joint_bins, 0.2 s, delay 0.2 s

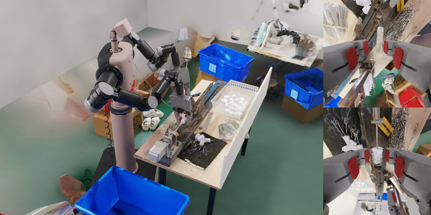R joints -38 114 -150 61 34 -90 2, 452 -25 139, 12 25 -96, -90 44 0, 54. L joints -135 -105 146 -97 -27 118 5, 438 141 187, 21 -14 -97, -96 -21 -18, 51. Camera 457 -1623 1346, -8 82 -56, 99 10 0

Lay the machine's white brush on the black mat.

128 129 129 128 127 127 128 44 128 128 128 128 128 128 128 127
